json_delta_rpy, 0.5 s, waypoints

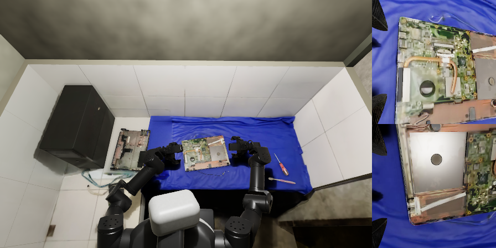R 570 -369 62, 34 31 -89, 93 2 36, 92. L 514 8 65, 27 -48 -83, -96 -20 -19, 92. Camera 80 -48 1343, 47 1 -88, 2 -100 0

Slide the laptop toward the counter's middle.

{"right": {"position": {"x": 0.2, "y": 0.2, "z": 0.1}, "grip": 0.96}, "left": {"position": {"x": 1.1, "y": 1.6, "z": -2.5}, "rotation": {"roll": 1.3, "pitch": -0.2, "yaw": -0.3}, "grip": 0.96}}
